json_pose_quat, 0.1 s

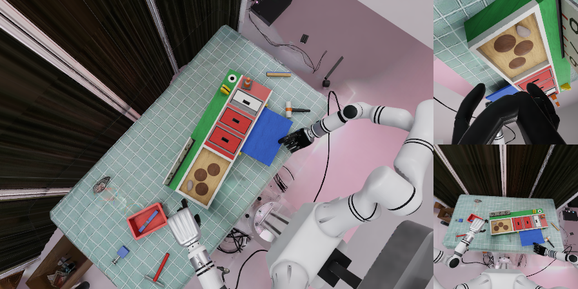R 268 -261 61, 77 63 2, 1 1 -100, 7, tips -19 95 114, -41 100 144, -31 77 82, -45 76 74, -65 69 67. L 370 157 215, 8 -60 -80, 92 -27 29, 52, tips 23 88 127, 46 130 146, 39 79 96, 49 70 65, 58 73 48. Camera 351 26 1123, 10 -11 -99, -77 -63 -1
{"right": {"position": [0.268, -0.261, 0.061], "rotation": [0.644, -0.633, 0.302, -0.305], "gripper": 0.007, "thumb": [-0.019, 0.095, 0.114], "index": [-0.041, 0.100, 0.144], "middle": [-0.031, 0.077, 0.082], "ring": [-0.045, 0.076, 0.074], "little": [-0.065, 0.069, 0.067]}, "left": {"position": [0.370, 0.157, 0.215], "rotation": [0.284, 0.783, 0.534, -0.145], "gripper": 0.052, "thumb": [0.023, 0.088, 0.127], "index": [0.046, 0.130, 0.146], "middle": [0.039, 0.079, 0.096], "ring": [0.049, 0.070, 0.065], "little": [0.058, 0.073, 0.048]}}

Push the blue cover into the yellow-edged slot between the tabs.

{"right": {"position": [0.271, -0.260, 0.061], "rotation": [0.645, -0.632, 0.303, -0.305], "gripper": 0.000}, "left": {"gripper": 0.049}}
